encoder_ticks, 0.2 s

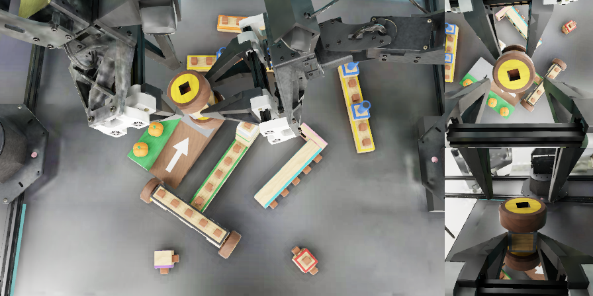R joints -12 -10 24 74 23 -73, 14 18 321, -21 92 -33, 98 18 -12, 31. L joints 2 -10 -3 -3 71 -5, 9 58 366, -2 -53 -85, -99 -12 10, 60. Camera -167 -22 774, 25 5 -97, 3 -100 -4
1914,1934,2322,2891,2315,1212,31,2075,1935,2013,2013,2859,1987,60

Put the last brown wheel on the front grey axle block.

1914,1934,2322,2891,2315,1212,0,2080,1910,1968,2013,2926,1986,61
